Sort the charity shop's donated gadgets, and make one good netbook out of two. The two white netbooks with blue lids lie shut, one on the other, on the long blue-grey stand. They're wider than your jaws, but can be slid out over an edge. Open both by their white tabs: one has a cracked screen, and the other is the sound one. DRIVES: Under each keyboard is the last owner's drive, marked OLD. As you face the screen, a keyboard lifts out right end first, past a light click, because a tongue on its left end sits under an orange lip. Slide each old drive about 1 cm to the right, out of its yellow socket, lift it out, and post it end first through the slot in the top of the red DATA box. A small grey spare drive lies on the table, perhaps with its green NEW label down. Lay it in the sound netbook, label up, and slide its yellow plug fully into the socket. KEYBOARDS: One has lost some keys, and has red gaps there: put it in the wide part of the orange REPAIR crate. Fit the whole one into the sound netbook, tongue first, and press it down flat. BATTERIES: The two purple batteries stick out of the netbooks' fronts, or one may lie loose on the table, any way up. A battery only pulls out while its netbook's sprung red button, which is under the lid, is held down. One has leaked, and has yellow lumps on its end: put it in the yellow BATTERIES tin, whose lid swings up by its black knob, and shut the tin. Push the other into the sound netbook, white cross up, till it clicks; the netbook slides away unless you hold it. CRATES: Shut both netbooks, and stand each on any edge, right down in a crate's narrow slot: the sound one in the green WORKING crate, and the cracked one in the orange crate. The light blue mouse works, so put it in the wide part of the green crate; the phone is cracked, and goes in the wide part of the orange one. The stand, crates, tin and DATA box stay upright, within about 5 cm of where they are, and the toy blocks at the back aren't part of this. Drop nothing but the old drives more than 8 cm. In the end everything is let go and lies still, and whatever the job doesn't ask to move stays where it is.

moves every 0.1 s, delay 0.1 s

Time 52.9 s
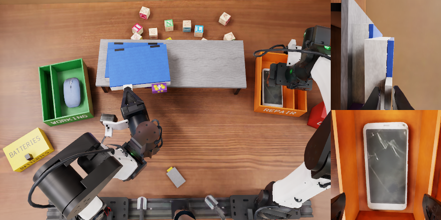C572 R588703338497598520599506487077 L468687327465508593498400508018

L504496502
L505496502501503500500
L505499502499503501500
L508499494500503501531
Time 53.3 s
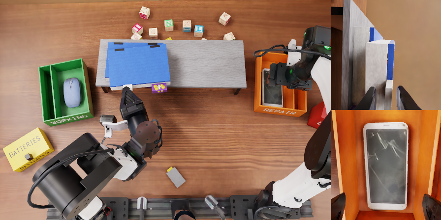C572 R588703338497598520599506487077 L467687327464508593497400507023

L512498486500502501531
L516501490499502501514
L514502497
L512503503
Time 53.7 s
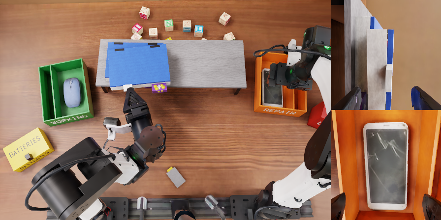C572 R588703338497598520599506487077 L471687324468508594499400508053

L511501505
L510504505
L510505505
L511506506
